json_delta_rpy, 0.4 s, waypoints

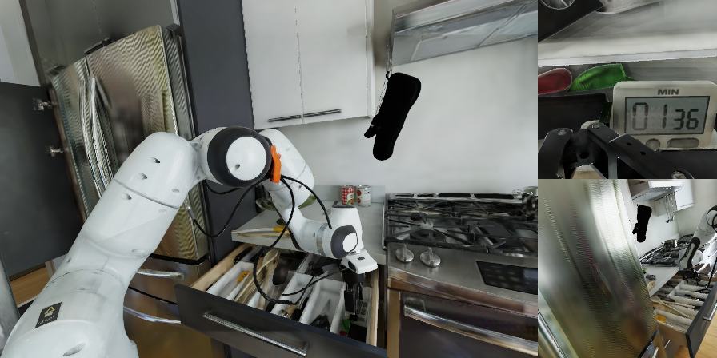R 528 -343 -132, -6 -8 -99, 99 -9 -5, 84. Camera -130 -414 431, 87 46 -17, 45 -89 -9

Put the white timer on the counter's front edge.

{"arm": {"position": {"x": 11.4, "y": 30.0, "z": 135.4}, "rotation": {"roll": 2.5, "pitch": 0.4, "yaw": 25.0}, "grip": 0.67}}
